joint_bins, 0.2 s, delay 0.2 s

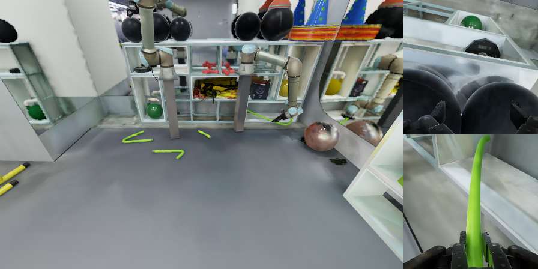R joints 331 13 65 -123 -72 12, 5 -802 58, 61 44 -66, 64 -77 8, 24. L joints 109 -115 106 -110 -100 18, 373 590 1046, 49 0 -87, 1 100 1, 88. Camera -1538 341 971, 83 -15 -54, -18 -98 -1

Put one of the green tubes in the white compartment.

129 128 128 128 128 128 0 128 128 128 128 128 128 255
